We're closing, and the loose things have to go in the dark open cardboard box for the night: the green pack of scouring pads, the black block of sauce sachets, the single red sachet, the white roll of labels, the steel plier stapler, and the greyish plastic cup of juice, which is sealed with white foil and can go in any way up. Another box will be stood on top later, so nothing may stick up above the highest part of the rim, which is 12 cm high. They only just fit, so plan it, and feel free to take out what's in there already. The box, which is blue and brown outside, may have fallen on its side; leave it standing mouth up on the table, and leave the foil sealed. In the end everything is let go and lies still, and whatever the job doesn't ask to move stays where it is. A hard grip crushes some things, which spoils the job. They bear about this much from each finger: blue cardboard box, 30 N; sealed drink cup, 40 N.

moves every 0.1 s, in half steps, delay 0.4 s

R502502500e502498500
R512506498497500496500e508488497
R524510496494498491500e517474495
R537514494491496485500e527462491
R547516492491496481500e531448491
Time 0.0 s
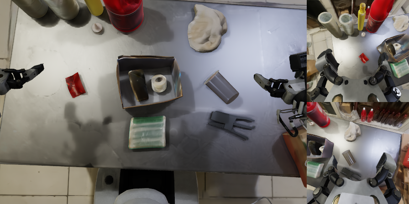C585 R588654287480562576597501524121e619648171 L417648290527558577595498468120e391654179

R556516493488496480500e535436492
R560514492486494476500e538422498
R562510494483492472500e537410504
R558504496483488470500e534400510
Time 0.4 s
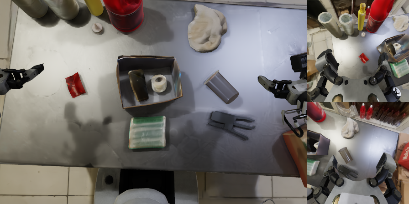C585 R594657286484567573596493527121e623641170 L417648290527558577595498468120e391654179

R551496504483486470500e528392520
R542490509483484470500e520386533
R529484517483480470500e510384545
R508482525483476470500e496384560
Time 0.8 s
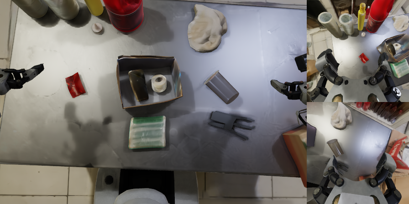C585 R604658285492575565593482533121e629627171 L417648290527558577595498468120e391654179

R488482535481474471500e484386574
R466484540481470473500e470394584
R439490547482466477500e455404595
R417500546480464479500e442418601
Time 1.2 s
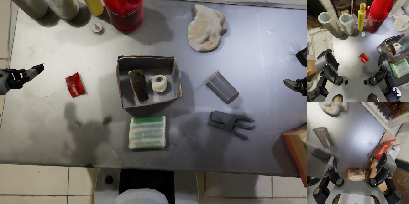C585 R611655288500584554580467550121e631602180 L417648290527558577595498468120e391654179

R394510544481462481500e428432605
R370522538481460485500e418448605
R353532529480460489500e410464602
R341542517479460493500e403478599
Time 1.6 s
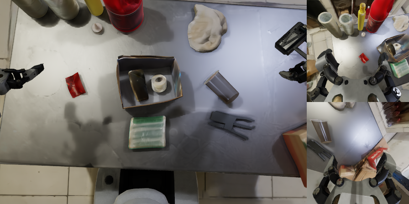C585 R600652296504590543560463571121e623583198 L417648290527558577595498468120e391654179

R334552501479460497500e399492590
R332558488480460499500e400504580
R333560473478462500500e400514571
R340558462478464502500e403520561
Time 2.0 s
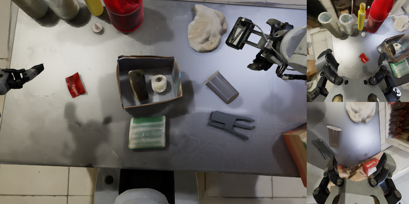C585 R571657302500595531534471589121e606574217 L417648290527558577595498468120e391654179

R352556454480468503500e413522547
R370550449483472505500e423524535
R388542448485476505500e434522527
R411532454488482504500e446520519
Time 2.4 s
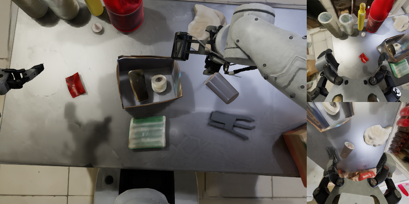C585 R538668298493599515508486599121e587575232 L417648290527558577595498468120e391654179

R435524464490488504500e462516513
R462514480494492503500e477510508
R485506492e490504504
R496502499
